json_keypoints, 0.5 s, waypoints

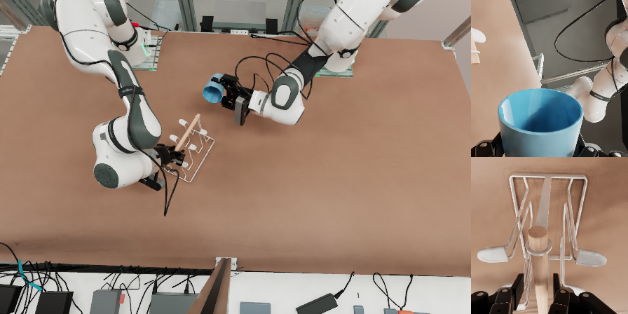R 573 -205 173, -51 26 -82, -43 -90 -2, 38. L 331 -77 239, -38 -92 -9, -30 4 95, 74. Camera 893 18 1030, -33 0 -94, -3 100 1
{"right": {"points": [634.4, -236.1, 271.5, 585.7, -178.2, 173.8, 560.9, -230.8, 172.4]}, "left": {"points": [376.1, 34.1, 248.8, 316.6, -74.9, 283.3, 344.8, -78.2, 193.8]}}

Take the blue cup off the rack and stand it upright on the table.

{"right": {"points": [636.6, -237.1, 269.2, 587.6, -177.9, 172.0, 561.7, -233.7, 170.5]}, "left": {"points": [354.6, -14.8, 204.9, 290.3, -119.7, 204.2, 331.9, -131.1, 171.6]}}
